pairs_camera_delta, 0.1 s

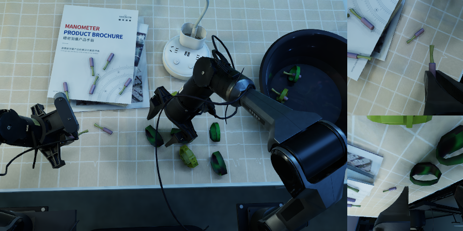R -29 33 809, -49 53 70, 55 80 -22, 75. L -248 53 765, 25 16 95, 43 87 -26, 8. Camera 851, 9 -31 -95

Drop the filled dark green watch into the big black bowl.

R: position x=-15 y=+5 z=+3 rotation rx=+0.3 ry=-0.3 rz=-2.6 grip=+1 | L: position x=+4 y=+1 z=-13 rotation rx=+0.8 ry=+3.9 rz=+3.9 grip=-8
